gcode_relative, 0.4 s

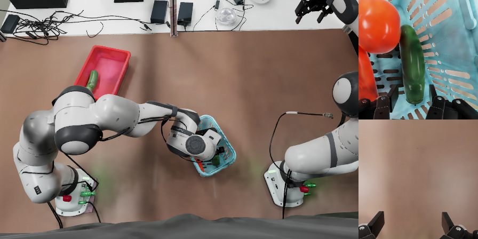R 569 -569 465, -4 -2 -100, 3 -100 2, 88. L 102 -166 90, 15 -33 -93, 8 -94 34, 51. Camera -185 16 1182, 40 -2 -92, -4 -100 1

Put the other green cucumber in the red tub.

T2 G91 G1 X6.0 Y-10.8 Z-44.8 A0.0 B-0.1 C0.0 S51.8
